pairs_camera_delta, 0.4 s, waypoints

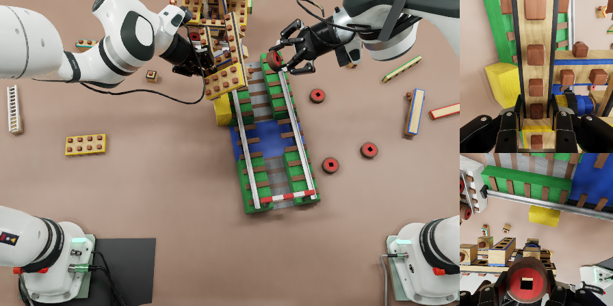R 121 -248 896, -78 23 58, 21 97 -11, 52. L -59 -234 985, 62 28 73, 78 -22 -58, 32. Camera 1035, -1 -35 -94

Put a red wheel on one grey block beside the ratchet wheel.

R: position x=-1 y=-2 z=-5 rotation rx=+0.3 ry=-0.2 rz=+0.0 grip=-40 | L: position x=+0 y=+0 z=+0 rotation rx=+0.0 ry=+0.0 rz=+0.0 grip=-31
